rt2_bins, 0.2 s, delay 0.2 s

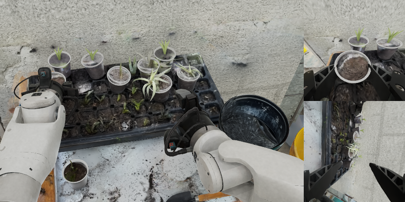R 531 -192 234, 92 15 -37, 37 6 93, 78. L 744 127 133, 85 -7 -53, -8 -100 0, 57. Camera -6 -8 951, 61 -13 -78, -18 -98 2

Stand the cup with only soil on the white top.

0 128 128 128 128 128 128 17 115 116 147 128 128 128 100
